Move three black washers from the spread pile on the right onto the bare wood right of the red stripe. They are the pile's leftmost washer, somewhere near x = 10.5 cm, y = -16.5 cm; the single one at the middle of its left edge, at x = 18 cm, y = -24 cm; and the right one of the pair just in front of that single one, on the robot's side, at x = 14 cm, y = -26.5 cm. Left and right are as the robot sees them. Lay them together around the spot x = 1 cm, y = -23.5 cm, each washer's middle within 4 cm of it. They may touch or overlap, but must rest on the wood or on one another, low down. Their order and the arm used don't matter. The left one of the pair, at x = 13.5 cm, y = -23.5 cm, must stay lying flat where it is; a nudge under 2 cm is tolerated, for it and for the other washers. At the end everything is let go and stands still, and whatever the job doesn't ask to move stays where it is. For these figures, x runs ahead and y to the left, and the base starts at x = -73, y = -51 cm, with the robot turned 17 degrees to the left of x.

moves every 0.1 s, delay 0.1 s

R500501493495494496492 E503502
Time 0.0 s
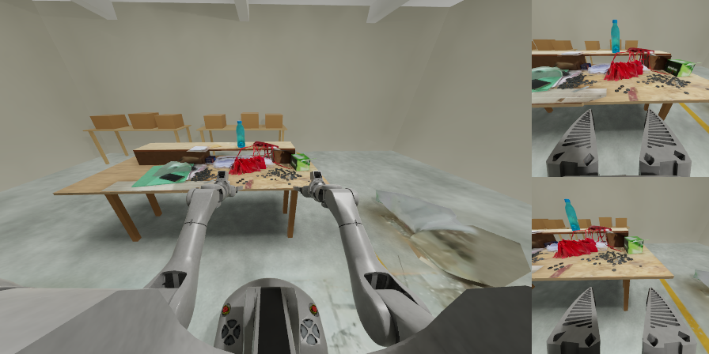C528 R563617437496548588600502504119e556594283 L455617441499544590600502500119e442594283 E500527

R501501486490489493492
R505497480489487491488
R505496476489486491494
R507497471489486490490
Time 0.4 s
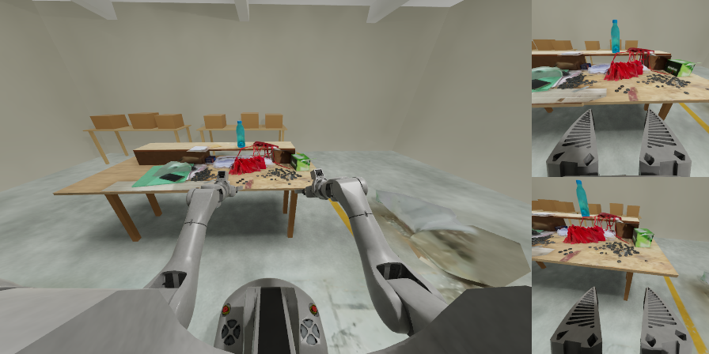C528 R562618431487560579598495519105e566593287 L455617441499544590600502500119e442594283 E500527

R509497468489487490493
R509498466488487490489
R512498466488487489493
R519498460486486487489e594435517
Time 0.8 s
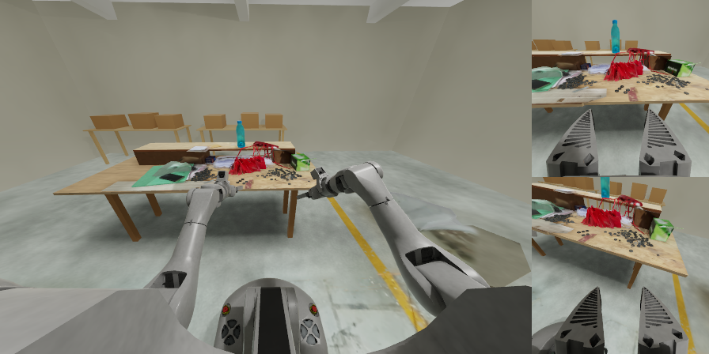C528 R560618421480570568593490537092e583589290 L455617441499544590600502500119e442594283 E500527

R527499453484485485493e587425516
R533496452484485484489e574422514
R537489460486487485493e555426512
R531479476491489489489
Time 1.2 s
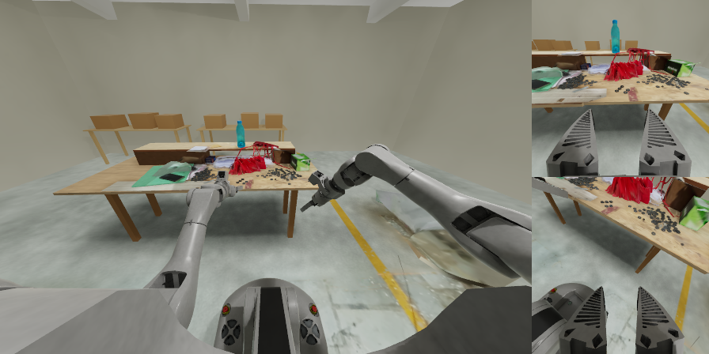C528 R559623403478585547580488559076e610568296 L455617441499544590600502500119e442594283 E500527

R513482476492488491493
R510487473491487491490
R509485475491487491494
R506484491497493495500
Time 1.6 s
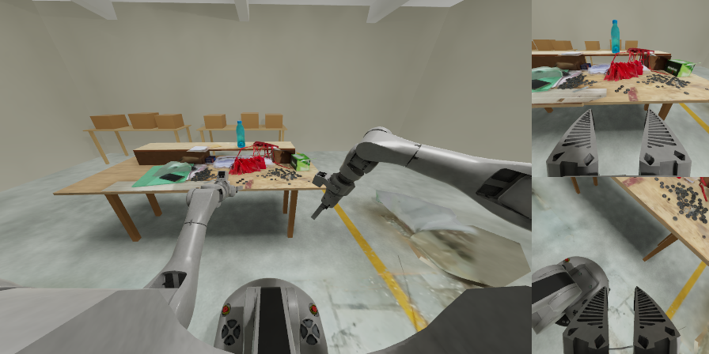C528 R566621387485595526564489576060e619547300 L455617441499544590600502500119e442594283 E500527

R503485493498493496492
R504496483494491494492e501473507
R502493485494491494500e500471508
R500485496497492496494
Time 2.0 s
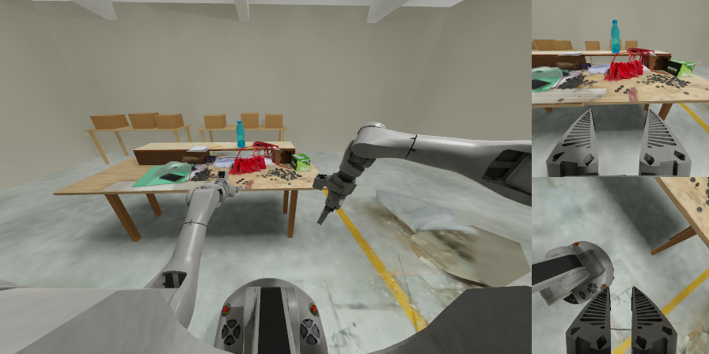C528 R568621379490598515553492584049e620538302 L455617441499544590600502500119e442594283 E500527

R500490495496493496494
R500494495496494496500
R499495497497494497500
R499496498498495498500e496481506
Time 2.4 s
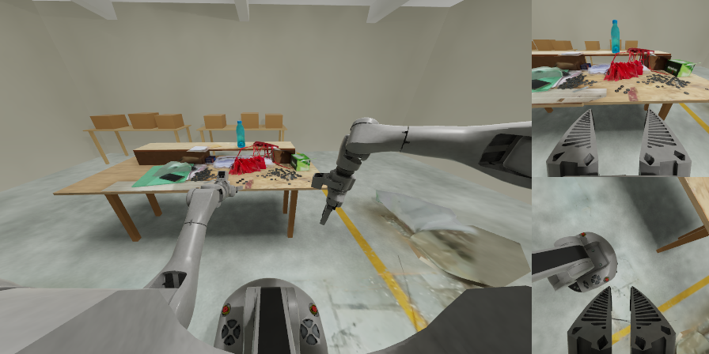C528 R568618375495600508545496589043e619530305 L455617441499544590600502500119e442594283 E500527

R500497498497495497493e494478508
R499493501496494496493
R498493500495492496500
R499495500496492496500
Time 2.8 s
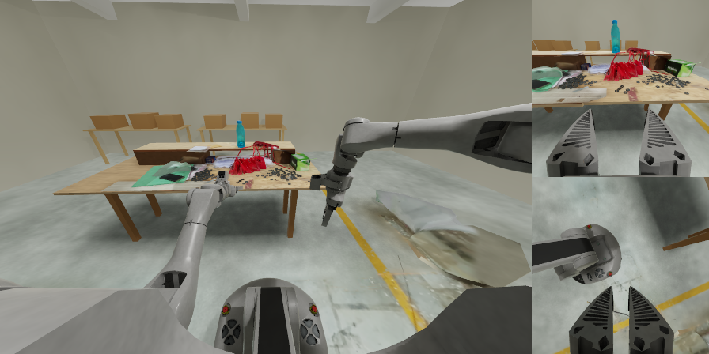C528 R569619372499600500538500593035e616524308 L455617441499544590600502500119e442594283 E500527

R499496501498496497500
R499497503
R501499502
R502500501
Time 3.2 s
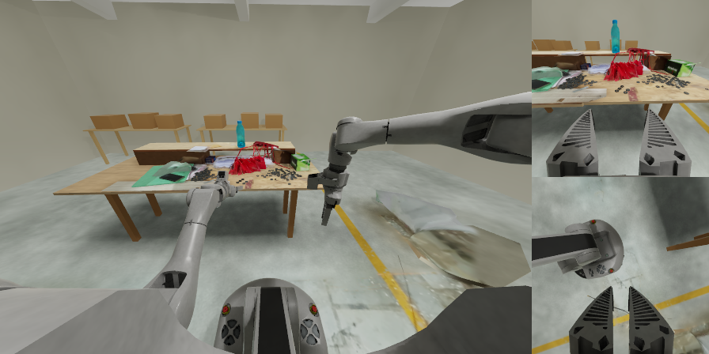C528 R568618372502600497533502594035e613521310 L455617441499544590600502500119e442594283 E500527

R503500501
R503500501
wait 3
Re500486500
Re497471500
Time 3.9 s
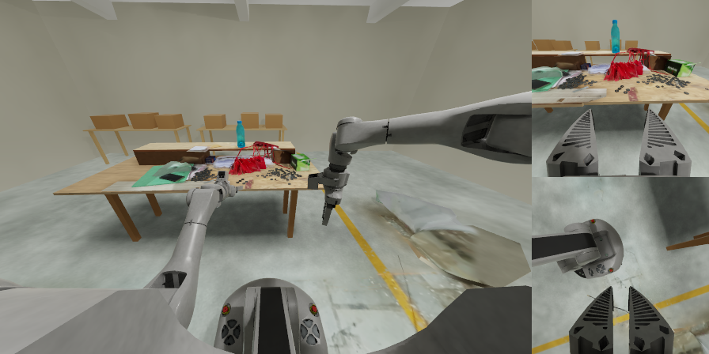C528 R569618372503600497534502594035e613520310 L455617441499544590600502500119e442594283 E500527

R496494506e494462501
R497494506e492460500
R499495508e489458500
R500494511504500500500e486455499
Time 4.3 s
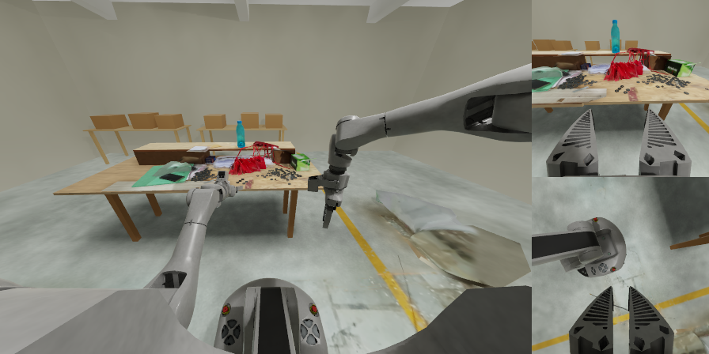C528 R568619370503600495532504595035e611510311 L455617441499544590600502500119e442594283 E500527

R503494509503501500500e488461498
R504494509503502500500
R506498505502503500500
R505501501
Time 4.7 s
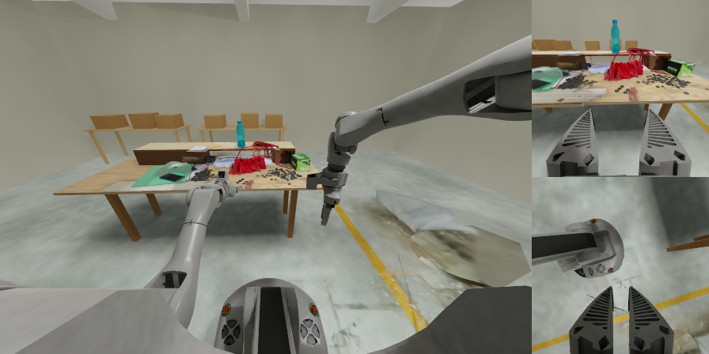C528 R567618372503600498531501595035e608501311 L455617441499544590600502500119e442594283 E500527

R503500501
R503500500
R502501500
R502501500
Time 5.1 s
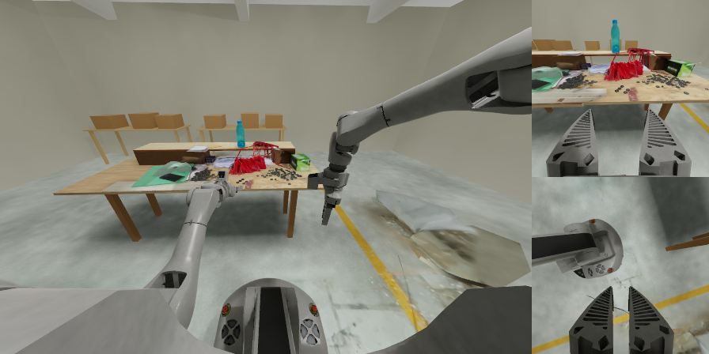C528 R568617372503600498533501595035e607499311 L455617441499544590600502500119e442594283 E500527

R501501499
hold
B505499501
B510499503
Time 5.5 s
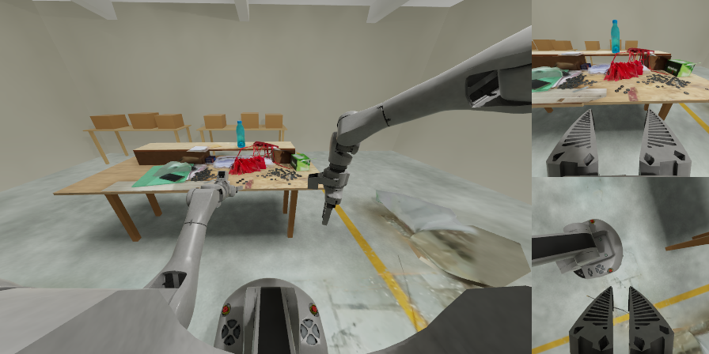C528 R568618373503600498533501594035e607499311 L455617441499544590600502500119e442594283 E500527

B515499505
B519499506
B521498506
B522498506
B522498506
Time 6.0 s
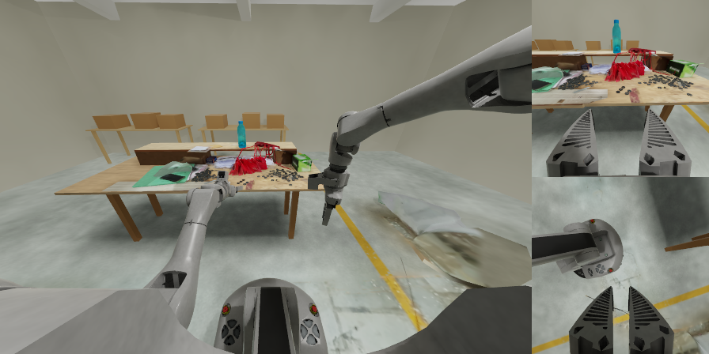C528 R564619373503600498534501594035e603500311 L452619443500544590600502499119e437595285 E500527

B522498506
B522498506
B521497506
B521497506
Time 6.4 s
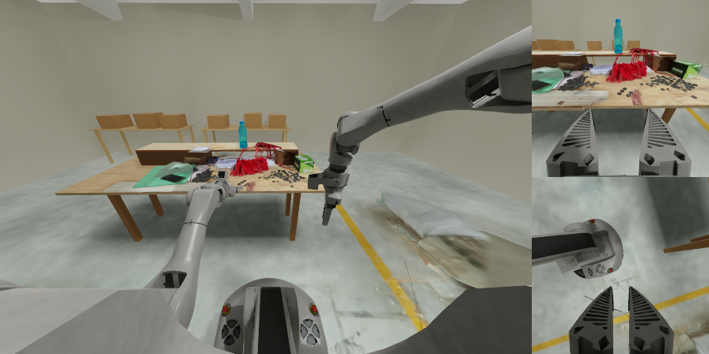C528 R562617374503600498533501594035e601498312 L449616442499544590600502500119e436593284 E500527

B521497506
B521497506
B522498507
B522498507
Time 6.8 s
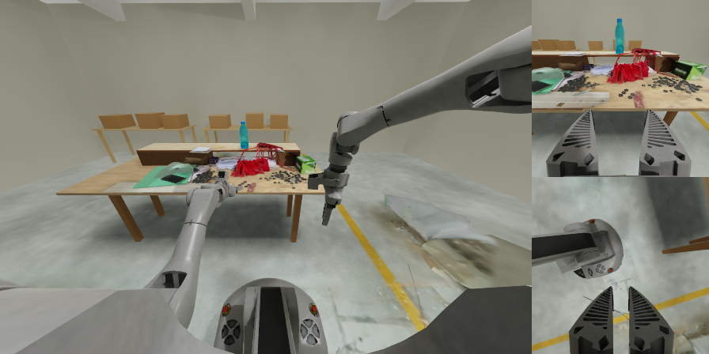C528 R563616374503600498533501594035e602496313 L450615443499544590600502500119e437592285 E500527

B522498507
B522498506
B521498506
B521497506
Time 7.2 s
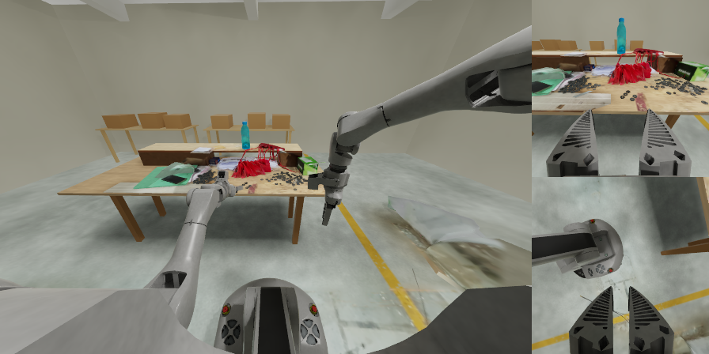C528 R567621372503600498533501595035e606502310 L453620440499544590600502500119e441597281 E500527

B521497506
B521497506
B522497506
B522498506
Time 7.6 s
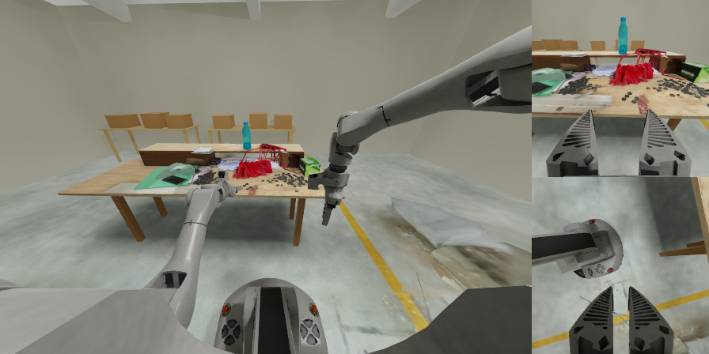C528 R565615375503600498533501595035e604496314 L451615443499544590600502500119e439591285 E500527

B522498506
B522498507
B522498506
B521498506
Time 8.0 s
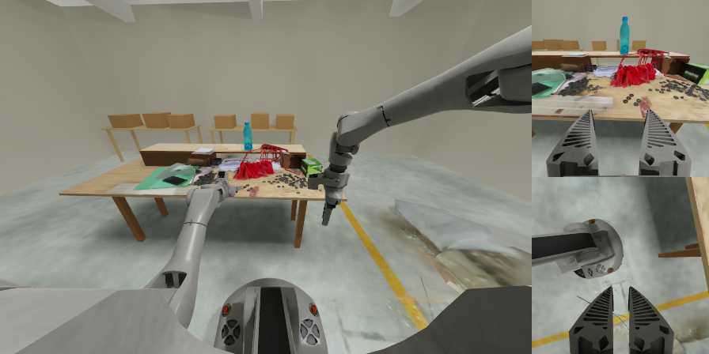C527 R560614377503600498534501594035e598495315 L448613447500544590600502499119e433590289 E500527

B521498506
B521498506
B521498507
B522498507
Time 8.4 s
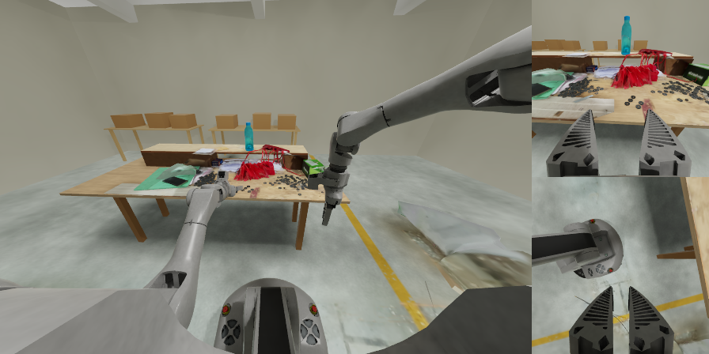C527 R566614378503600498533501594035e605495317 L453613447499544590600502500119e440590289 E500527

B522498507
B522498506
B522498506
B521499506
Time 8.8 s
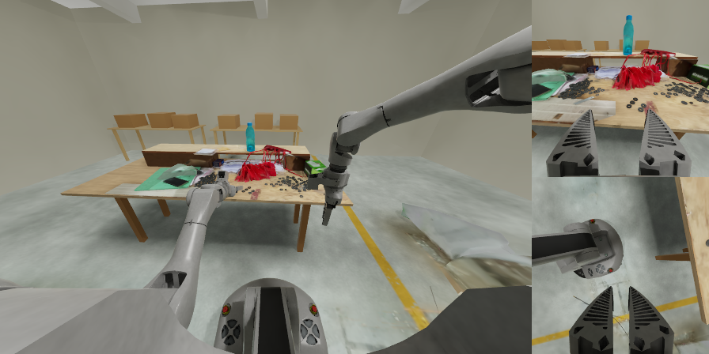C527 R565617376503600498532501595035e604498315 L451616444499544590600502501119e439593285 E500527

B521499506
B521499506
B522499506
B522499506
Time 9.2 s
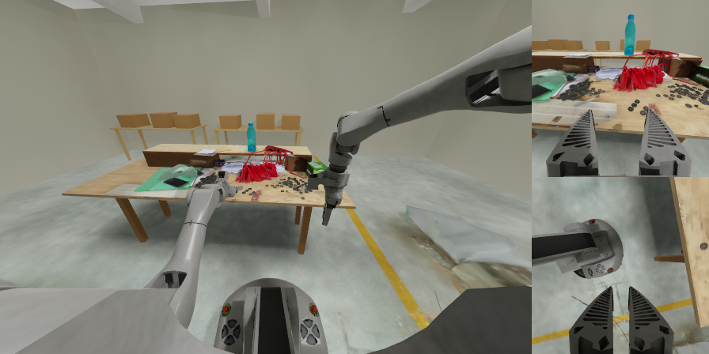C528 R564621373503600498534501594035e603501312 L451620443500544590600502499119e437597284 E500527

B522499507
B522500507
B522500506
B522500506
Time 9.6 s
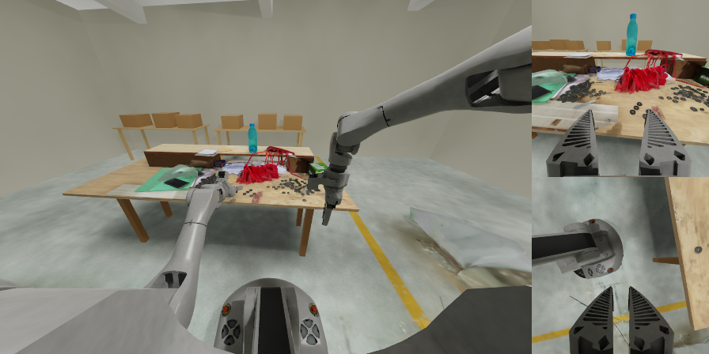C528 R566619373503600498533501594035e605500311 L453619442500544590600502500119e439595284 E500527

B522500506
B522500506
B521500506
B521500506
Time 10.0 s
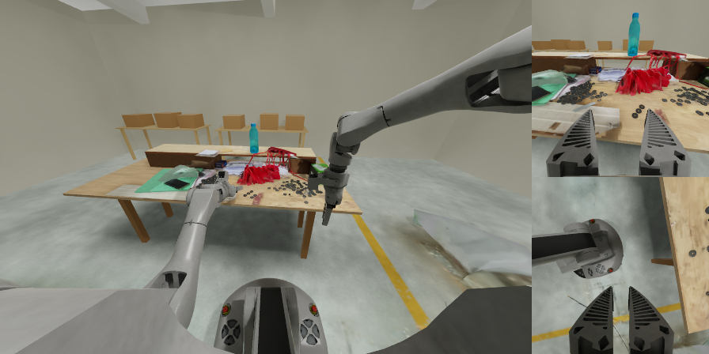C527 R563614374503600498532501595035e602495313 L449613442499544590600502501119e437590283 E500527

B521500506
B522500507
B522500507
B522499506
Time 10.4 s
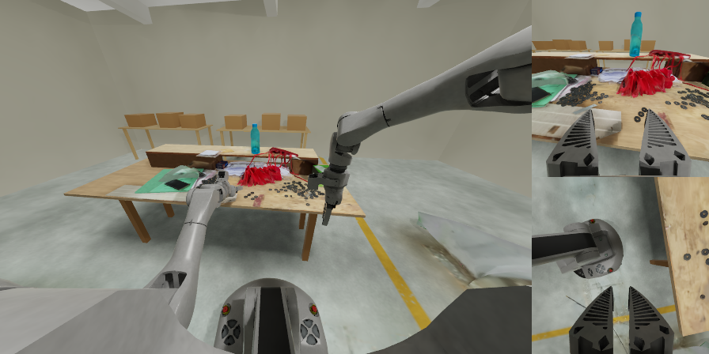C527 R567615375503600498534501594035e605496314 L454615445500544590600502499119e440591286 E500527

B522499506
B522499506
B522500506
B522500506
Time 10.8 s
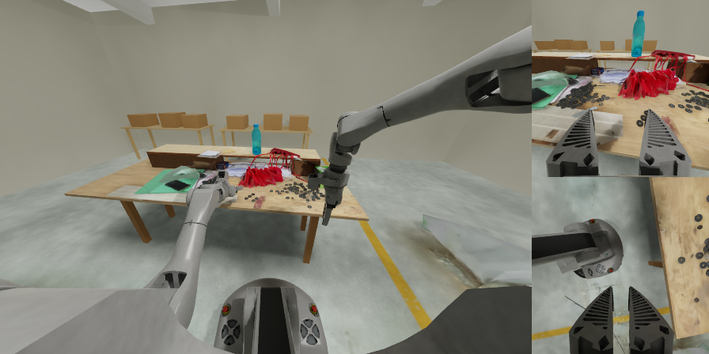C527 R561618376503600498533501594035e600499315 L448618445499544590600502500119e435594286 E500527

B522500506
B522500506
B522500507
B521500507
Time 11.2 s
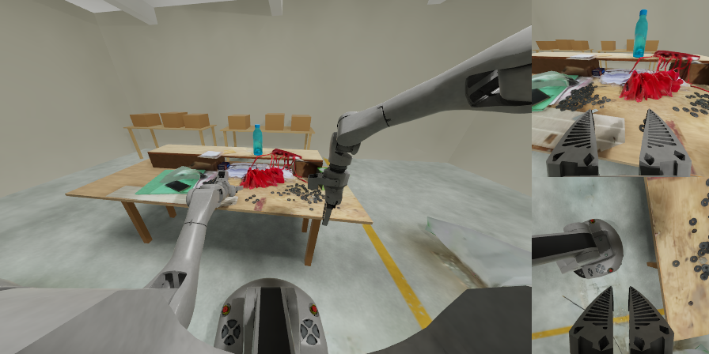C528 R564619373503600498533501594035e603500311 L451618442500544590600502499119e438595284 E500527

B521500506
B521500506
B522499506
B522499506
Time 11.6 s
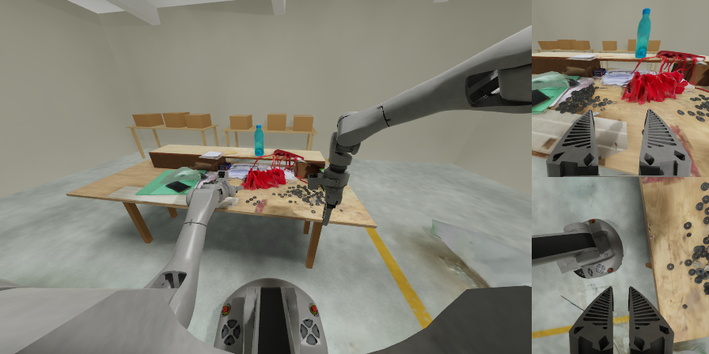C527 R564620376503600498533501594035e603501314 L451619444499544590600502500119e438596286 E500527

B522499507
B522500507
B522500506
B522500506
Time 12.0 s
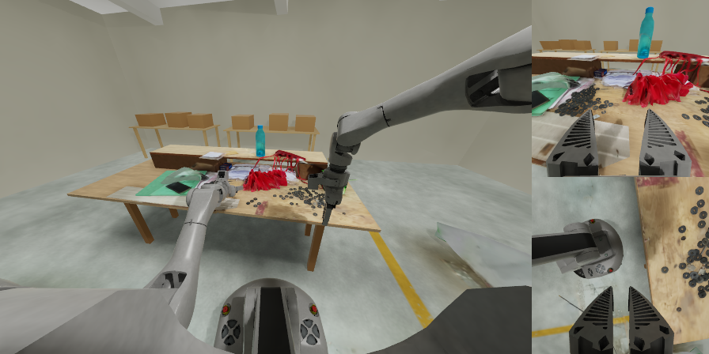C527 R565614378503600498532501595035e605495316 L452614445499544590600502501119e440590287 E500527

B522500506
B522500506
B522500506
B522500506
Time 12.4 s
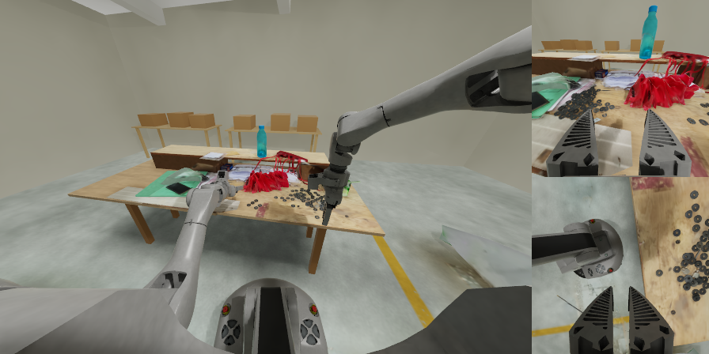C527 R565612371503600498534501594035e604493309 L453612441500544590600502499119e438588282 E500527

B522499506
B522499507
B522499507
B521500507
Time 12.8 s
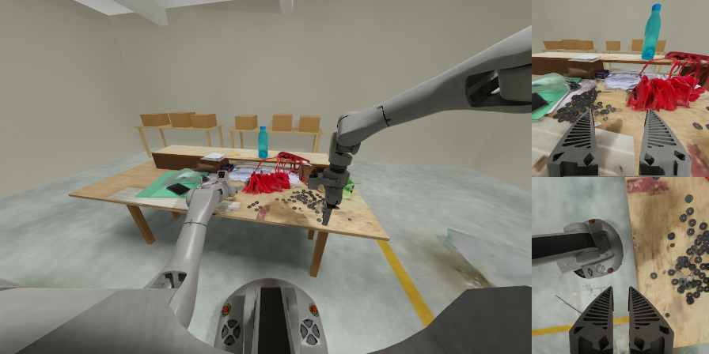C528 R565619376503600498532501595035e604500314 L452618444499544590600502501119e440595285 E500527

B521500506
B521500506
B522500506
B522499506
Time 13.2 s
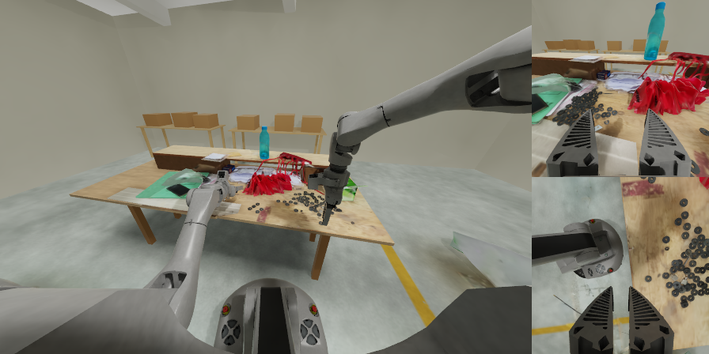C528 R565617374503600498533501594035e604498312 L452616443499544590600502500119e439593284 E500527

B522499506
B522499506
B522500506
B522500506
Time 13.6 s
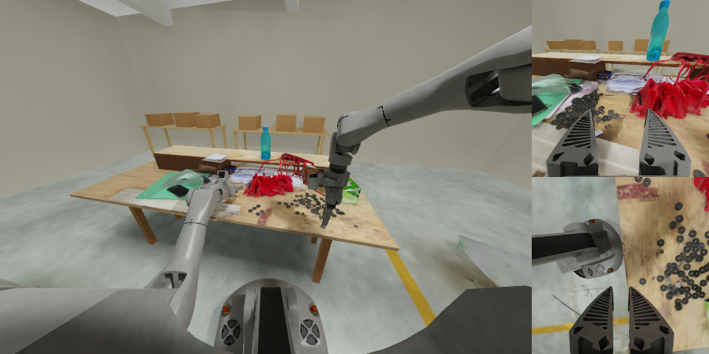C528 R562620372503600498533501594035e601501310 L449620441499544590600502500119e435596283 E500527

B522500506
B522500506
B522500507
B522500506
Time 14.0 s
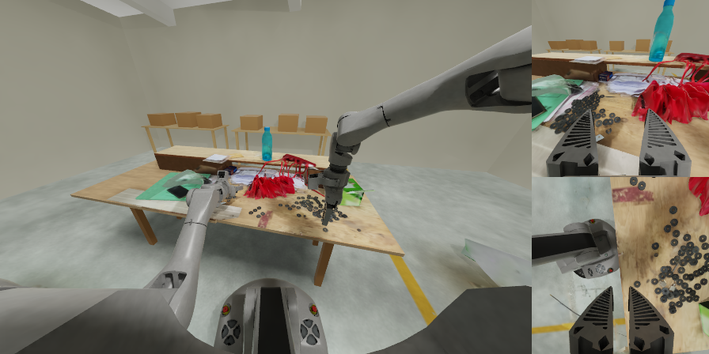C527 R565615370503600498534501594035e604496308 L452614439500544590600502499119e438591281 E500527

B522499506
B522499507
B522499507
B522500506
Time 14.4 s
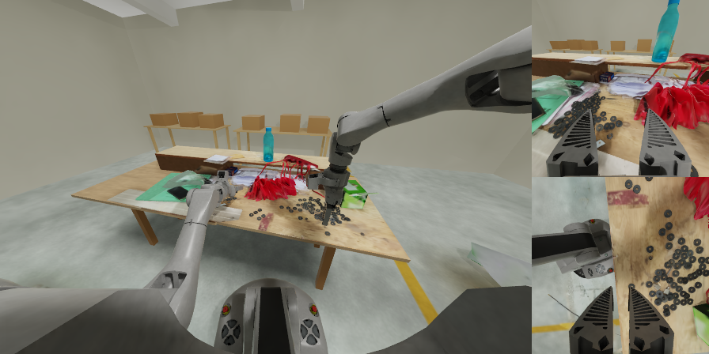C528 R565619372503600498534501594035e604500311 L453619442500544590600502499119e439595283 E500527

B522500506
B522500506
B522500506
B522499506
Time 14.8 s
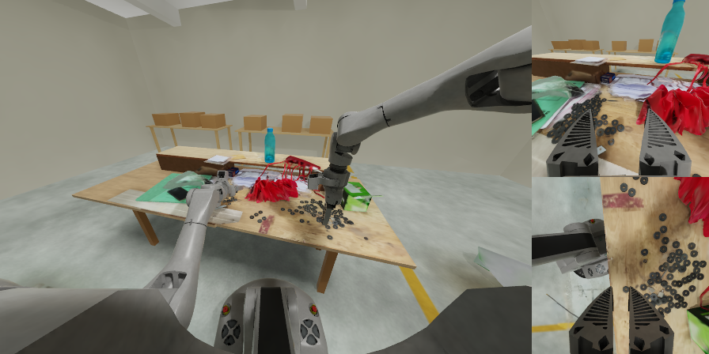C527 R565617374503600498534501594035e604498312 L453617443500544590600502499119e438593285 E500527

B522499506
B522499506
B522500507
B522500507
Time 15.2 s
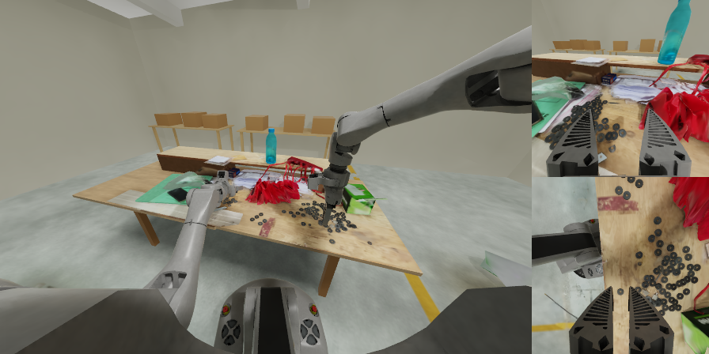C528 R563619373503600498534501594035e601499311 L450618442500544590600502499119e436595284 E500527

B522500507
B521500506
B521499506
B521499506
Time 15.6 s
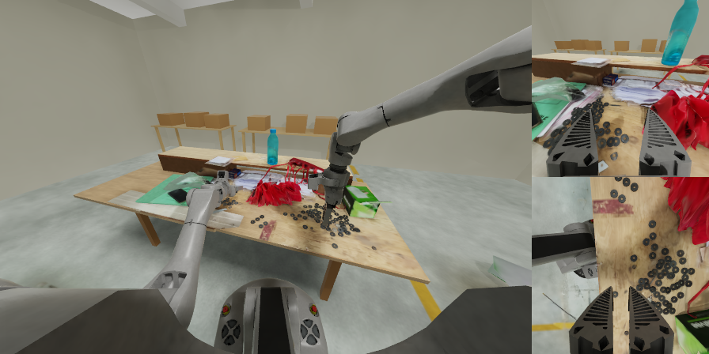C528 R565617374503600498534501594035e603498312 L453617444500544590600502499119e437593286 E500527

B522499506
B522499506
B522500506
B522500506
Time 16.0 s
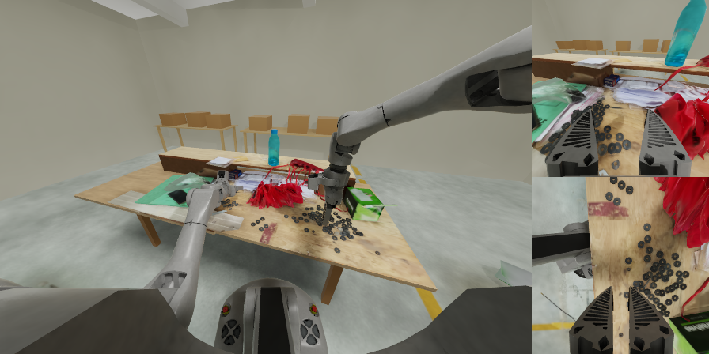C527 R564615371503600498534501594035e602496309 L452615441500544590600502499119e437591282 E500527

B522500506
B522500506
B522499506
B522499507
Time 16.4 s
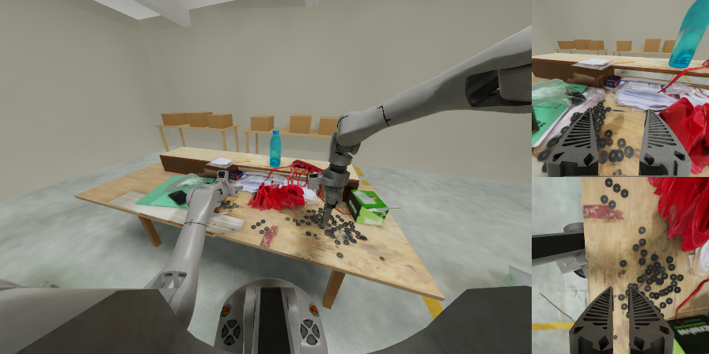C528 R565616375503600498533501594035e604496314 L452615444499544590600502500119e438592286 E500527

B522499507
B522499507
B522500506
B522500506
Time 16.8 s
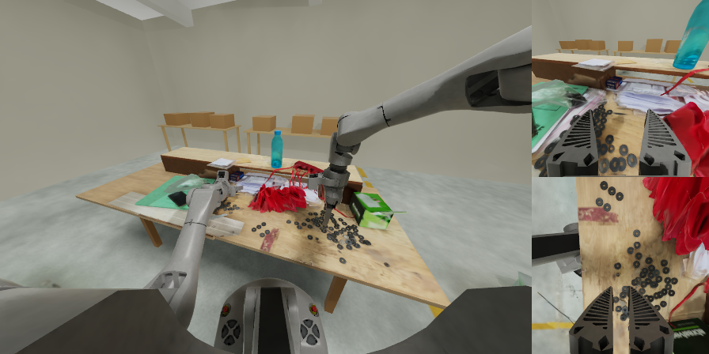C528 R566620374503600498532501595035e606501313 L453620442499544590600502501119e441596284 E500527

B522500506
B522500506
B522499506
B522499506
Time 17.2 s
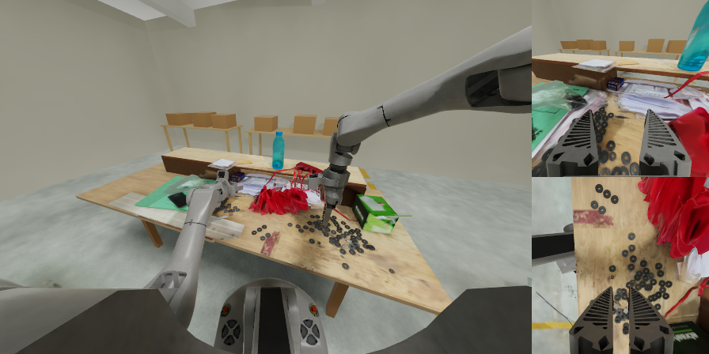C527 R567619376503600498532501595035e606500315 L453619444499544590600502501119e441595286 E500527

B522499506
B522499507
B522500507
B522500506
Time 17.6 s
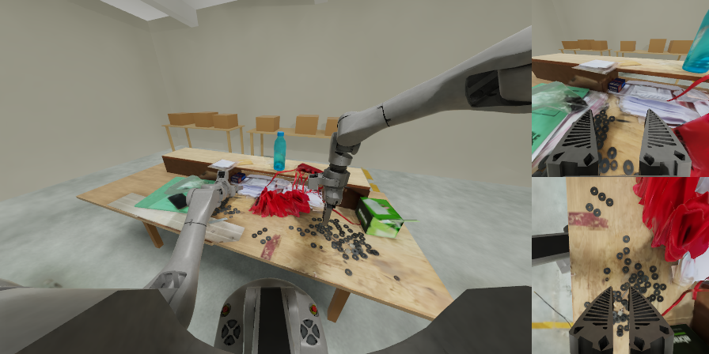C528 R564619374503600498534501594035e602500312 L451619444500544590600502499119e436595286 E500527

B522500506
B522499506
B517500504
B512500503
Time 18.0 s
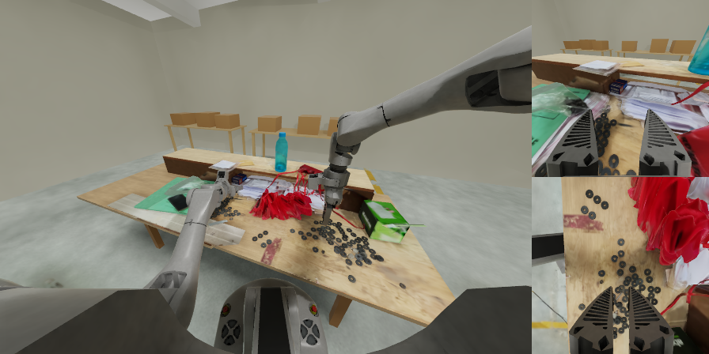C528 R566616376503600498533501594035e605497314 L453616445500544590600502500119e439592287 E500527

B507500502
hold
hold
hold
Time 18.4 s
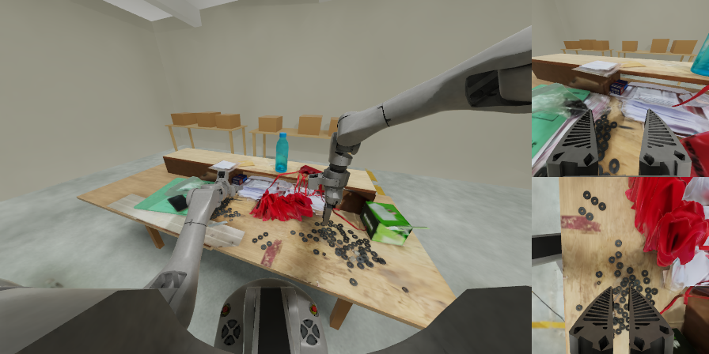C528 R564618373503600498533501594035e603499312 L451618442499544590600502500119e438594284 E500527

hold
R498510500
R495520499
R491531497
R490535497
R492526497
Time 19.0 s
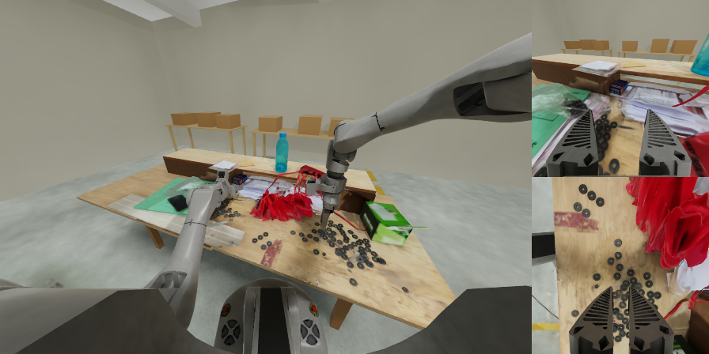C528 R563626374503600499533500594035e602503314 L451618442499544590600502500119e438594284 E500527

R493522497
R493521499
R493521497
R495512498
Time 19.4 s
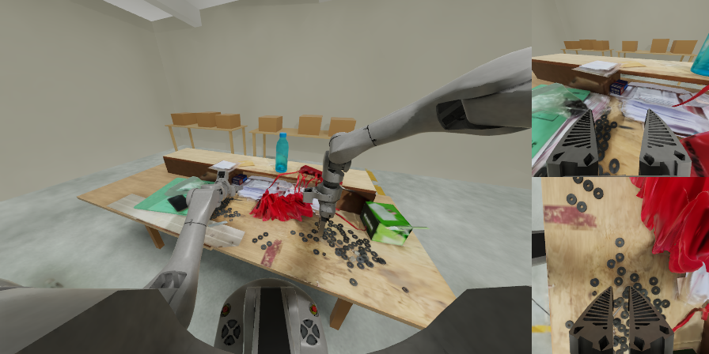C528 R561635373503600498533500594035e600508316 L451618442499544590600502500119e438594284 E500527

R496510499
R495510500
R495511499
R496509499
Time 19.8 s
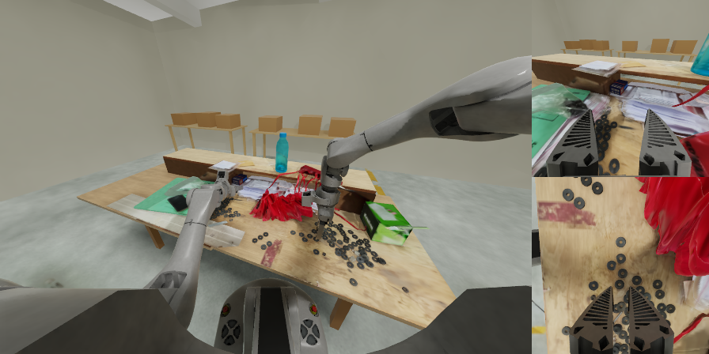C528 R560639373503600498533501594035e600511317 L451618442499544590600502500119e438594284 E500527

R496507499
R496507500499500501500
R496507500
R497508499
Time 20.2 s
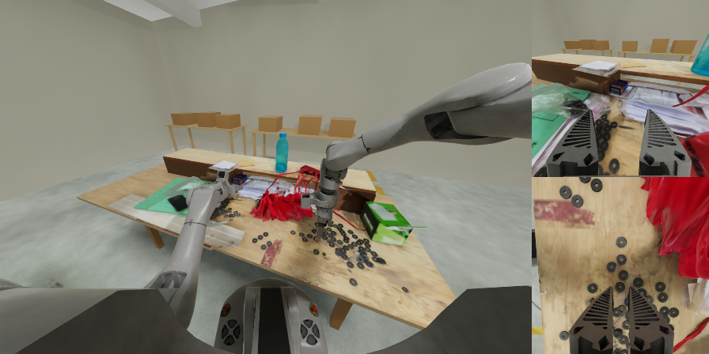C528 R559641373503600498533501594035e599513318 L451618442499544590600502500119e438594284 E500527

R498506499
R498503501
R498502502
R498501501
